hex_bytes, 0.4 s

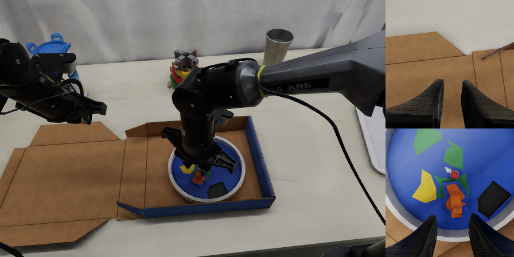R 3 467 270, -1 100 1, 84 1 -54, 31. L -248 386 344, 3 92 40, 100 0 -8, 18. Camera 548, -1 78 63, 100 2 0

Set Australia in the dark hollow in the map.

8438298BC7FA80277CADA8028007FB7FB8047EFD35
